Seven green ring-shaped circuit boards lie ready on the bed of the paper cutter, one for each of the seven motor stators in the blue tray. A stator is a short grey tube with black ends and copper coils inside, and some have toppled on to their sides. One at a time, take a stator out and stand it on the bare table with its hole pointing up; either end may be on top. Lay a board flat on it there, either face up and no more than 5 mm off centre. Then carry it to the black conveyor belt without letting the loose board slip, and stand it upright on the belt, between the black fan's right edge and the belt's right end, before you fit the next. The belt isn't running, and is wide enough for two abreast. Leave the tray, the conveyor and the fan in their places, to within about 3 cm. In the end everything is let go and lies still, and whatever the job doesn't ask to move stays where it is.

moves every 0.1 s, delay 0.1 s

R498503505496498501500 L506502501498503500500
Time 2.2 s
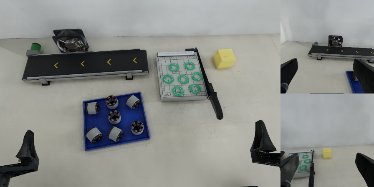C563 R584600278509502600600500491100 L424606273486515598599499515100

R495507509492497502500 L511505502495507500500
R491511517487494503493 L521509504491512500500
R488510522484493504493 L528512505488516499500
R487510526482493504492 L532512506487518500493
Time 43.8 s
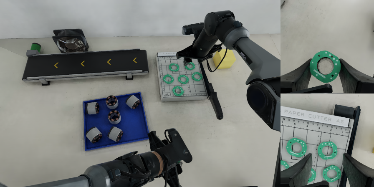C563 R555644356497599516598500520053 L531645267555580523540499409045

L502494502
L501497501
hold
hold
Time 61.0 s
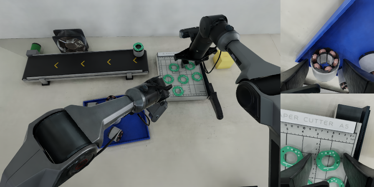C563 R554651358496599512598501520045 L493657318466590527436498424048

R501502499500500499491 L500500500500500500489
R502501499500500499495 L499500499500500500494
R502501499499500499495 L500500499500500500494
R501501499499500499495 L499500499500500500494
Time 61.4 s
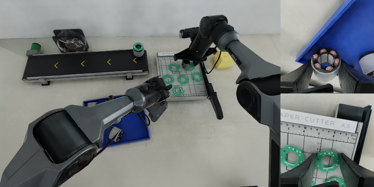C563 R554651358496599512598502519041 L493656318466590527436498424043

R501491500502500499505 L500492499499500500504
R501482501504500500500 L500484499498500499500
R501473501506500500500 L500476499493499493500
R499465504508500501500 L500468499488499486500
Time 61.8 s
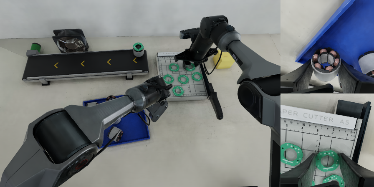C563 R555651356498599510598500519041 L494655317467591524435497424043

R497467508509500502500 L501466500489500483500
R495472510508500502500 L500470501491500485500
R495479510507499502500 L501477500493501488500
R495483509506499502500 L502481499495501490500
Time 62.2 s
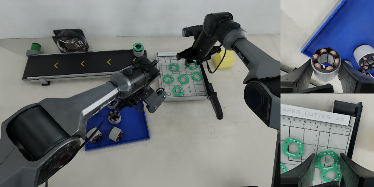C563 R556647356497599513598500519041 L494648317482597514436499423043

R495483509506500501500 L502484499496501492500
R495483509506500502500 L502483500497501492500
R495485508505500502500 L501483500497502491500
R496489506504499501500 L501482500498502490500
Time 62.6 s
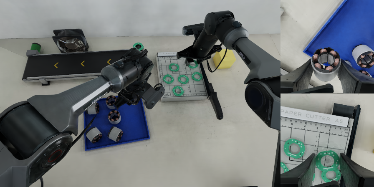C563 R555645357497599516598500519041 L494645317490599509436501423043

R497493504 L501485500499501492500
R497496503 L501489500500501495500
R498498501 L501492501
R498500500 L501493501
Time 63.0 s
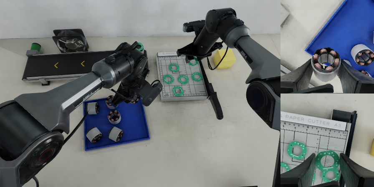C563 R555643358496598518598500519041 L494643317495600508436502424043

R498501499 L501493501
R498501499 L501493501
L501494501
L501496500
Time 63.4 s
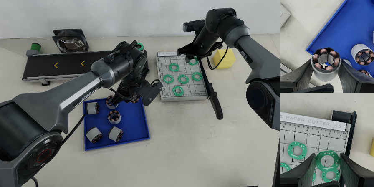C563 R555643358496598518598500519041 L494642317496600508435504424043

hold
hold
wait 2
L503500495502497498500
L507501490504494495500
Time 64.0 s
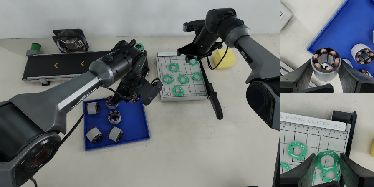C563 R555643358496598518598500519041 L494642317497600508435504424043

L513502483506489490500
L519503477508485486500
L523503474508483483500
L525503473508483481500
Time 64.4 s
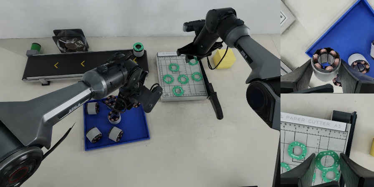C563 R555643358496598518598500519041 L497642311505599515446516418043

L525502474507483480500
L525502475506483479500
L525501475504483478500
L525501475503484478500
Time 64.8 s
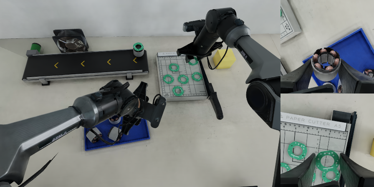C563 R555643358496598518598500519041 L504644301522594527469533411043

L524500475502485477500
L525500475501485476500
L525500475499486476500
L525499475498486475500
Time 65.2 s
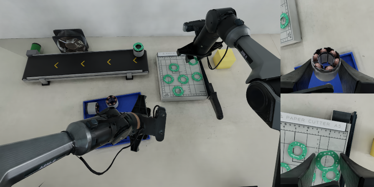C563 R555643358496598518598500519041 L510646292538586534493539408043

L524498476497488475500
L524498476496488475500
L525497476494489474500
L525497475494491474500
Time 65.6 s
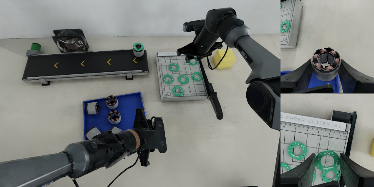C563 R555643358496598518598500519041 L517646284554576538516535408043

L525499475492492474500
L524502473491493475500
L523504473490493476500
L522504473489494476500
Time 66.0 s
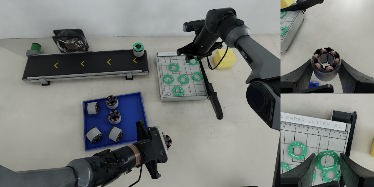C563 R555643358496598518598500519041 L523647276568562538532521408043

L521507475488495477500
L519510476488496477500
L515513483491497483500
L510515489495499489500
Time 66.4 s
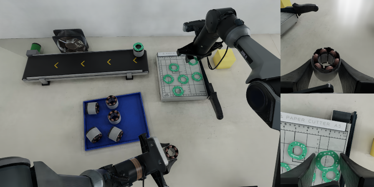C563 R555643358496598518598500519041 L529650269578551536539505408043

L506514494498500494500
L504513496499500496500
L504511497499500497500
L505509497499500497500
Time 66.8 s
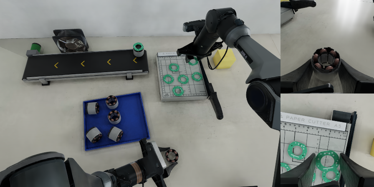C563 R555643358496598518598500519041 L529656268580549536540501409043

R498500493500502500500 L505508498499500497500
R496500486 L506506498500500496500
R493499475499504500500 L506504498500501497500
R490497467500506500500 L505504498
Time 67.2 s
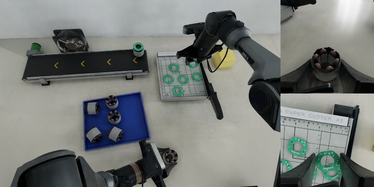C563 R554644353496599516598501518041 L529658268581547536541501409043

R490496467500506500500 L504504497
R490497466500506500500 L504504497
R491497465501505499500 L504504497
R491498462501505499500 L504504497
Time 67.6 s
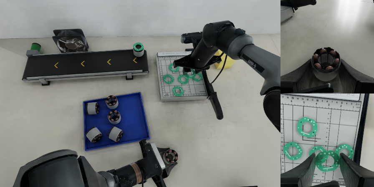C563 R551643342496599515599502512041 L530658268581547536541501409043

R495498475501503499500 L503504497
R495498475501503499500 L501503497499500500515
R493498471501503499500 L501503497499500501515
R492498464500504499500 L500503498499500501509
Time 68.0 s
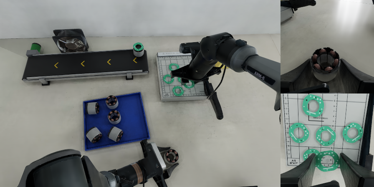C563 R548643331497599514600502508041 L531658268581546536541500409052

R494498475 L499502500
R494498474 L494499499499500503500
R493498470501501498500 L491495498498500505500
R492499463500502498500 L489492497498500506500
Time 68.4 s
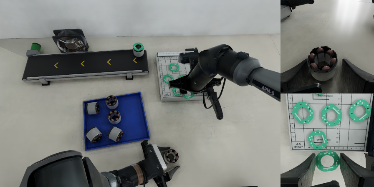C563 R545642320498599514600502505041 L531659267581547535540500408057

R494499474 L491493498498499504500
R494499474 L485492496497499507500
R493499470 L479489494496500510500
R492499464 L475487492495500512500
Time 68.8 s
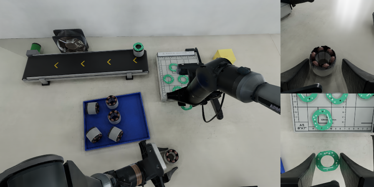C563 R543642307499599513600501503041 L527655265577554533540499408057

R494499475 L481492494497500509500
R494499475500500499500 L477494492496500510500
R493499470500499499500 L471495490496500512500
R492500463500498499500 L466494489495499514500
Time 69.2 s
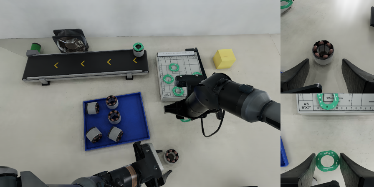C563 R540641296499599513600501503041 L521652262571564530540499408057

R494500474 L474497492496499511500
R494500474501497499500 L473498492496500511500
R493499470501496499500 L471497490496500511500
R491500463501495499500 L466496488495500513500
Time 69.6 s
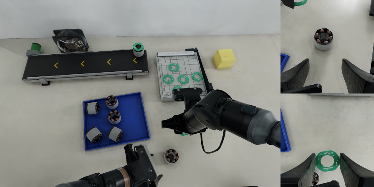C563 R537641285499599512600500507041 L513650259562573527540499409057

R494500474501496499500 L474498491497500510500
R495500478501496499500 L480499494498500508500
R495499480501496499500 L485499496499500505500
R496499479501496499500 L487498497499500504500
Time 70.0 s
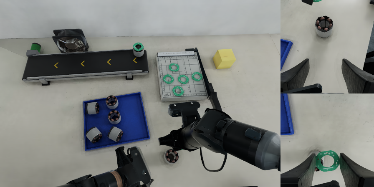C563 R535641276498599512599500511041 L507649256556579524541499409057

R497500481501496499500 L488499497499500504500
R498500485501497499500 L489499497499500503500
R499500489501497499500 L490500498499500503500
R499500492501497499500 L492500499
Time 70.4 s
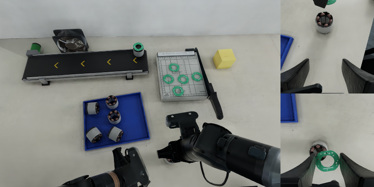C563 R533641269498599512599501515041 L505649255553581523541499409057

R500500493501497498500 L494500499
R500500493501498498500 L495500499
R500500493501498499500 L496499500
R501500493500498499500 L496499500
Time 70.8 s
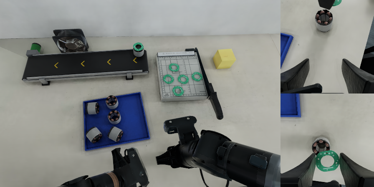C563 R532641267497599512599501517041 L504649255553582522540499409057

R502500496 L496500500
R502500499 L497501500
R503501500
R503501500
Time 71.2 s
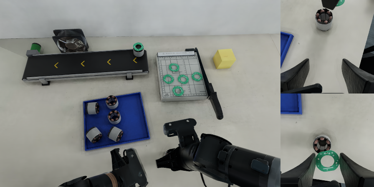C563 R532641265497599512598501518041 L503649255552582522541499409057

R502501500
R502500500
hold
R502500500
hold
R498504504
R493509507
R489513511
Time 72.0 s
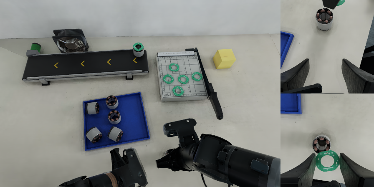C563 R532642265498599512598500519041 L503649255552582522540499409057

R485515514
R486511513
R490508510
R493506507
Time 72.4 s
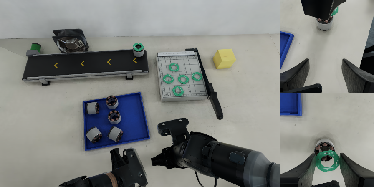C563 R530646267499599512598499520041 L503649255552582522540499409057

R495506506
R496506506
R497506505
R498506504
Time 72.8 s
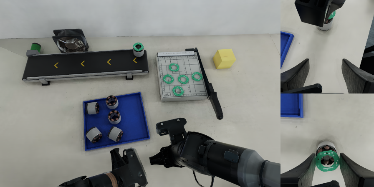C563 R529648268498599512598499520041 L503649255552582522540499409057

R499506503
R500505503
R500504502
R500503502
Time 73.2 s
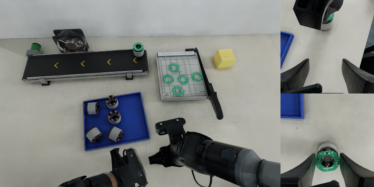C563 R528648268498599513598500520041 L503649255552582522540499409057

R500503502
R500503502
R500502502
R500501501500500500514
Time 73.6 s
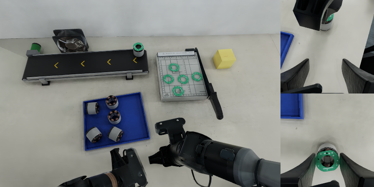C563 R528649269498599512598500520041 L503649255552582522540499409057

R500500501500500500513
R500500501500500499507
hold
hold
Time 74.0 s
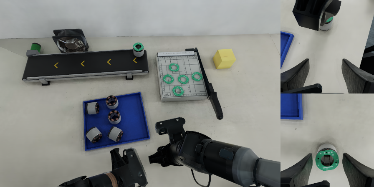C563 R528649269498599512598499519052 L503649255552582522540499409057

hold
R499492500
R499485500
R505479512500497499500
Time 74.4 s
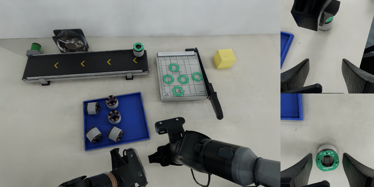C563 R528649269498599513598499519052 L503649255552582522540499409057

R511476523500494498500
R511481520500494499500
R513488523499492499500 L504499501
R515494528498490498500 L508499503
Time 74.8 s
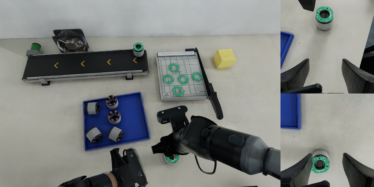C563 R531643276500599514597497524052 L503649255552582522540499409057

R515496531498489498500 L511499504
R516498533497488498500 L521499508
R517499534497487498500 L528499512
R516499532497487498500 L530500512
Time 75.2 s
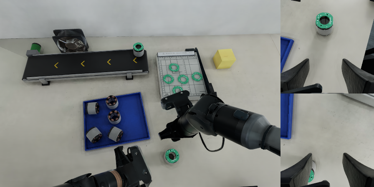C563 R537642289501599512593494537052 L509648257553582523540499409057

R516499532498485498500 L531500513
R517499533498484499500 L531500514
R516499532497485499500 L529500513
R516499533497484499500 L523501510
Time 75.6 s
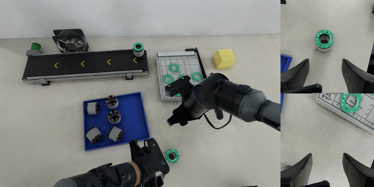C563 R542642300502599511587493549052 L518647262553582523541499409057

R516499534497483500500 L517502507
R514500529498484500500 L512502505
R514499530498483500500 L507502503
R515499532498482500500 L504502502
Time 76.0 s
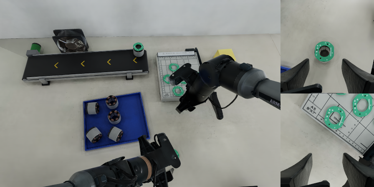C563 R547643312502600509576493564052 L523647264553582523541499409057

R512499526498485501500 L502503501
R512499527498483501500 L501502501
R513499530498481501500 L501502501
R510498524499485501500 L501502501
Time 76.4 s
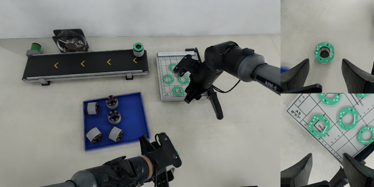C563 R553643324500600508561493579052 L524647264553582523541499409057

R511498525499484501500 L502502501
R510498525499483501500 L501501500
R508498521499485502500
R508498518499486502500
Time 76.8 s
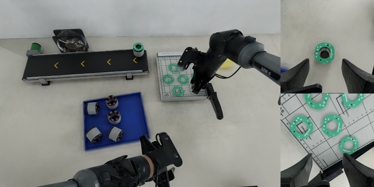C563 R557643333499600508546494588052 L524648264552583522541499409057

R506498516499488502500
R505498516499489502500
R504497513499490502500
R503497510499492502500
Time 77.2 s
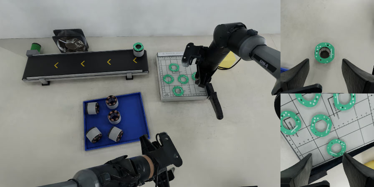C563 R560644339498600507535494593052 L524648264552583522541499409057

R502498508499493502500
R501498507499494502500
R500498506500494502500
R500497506500494502500
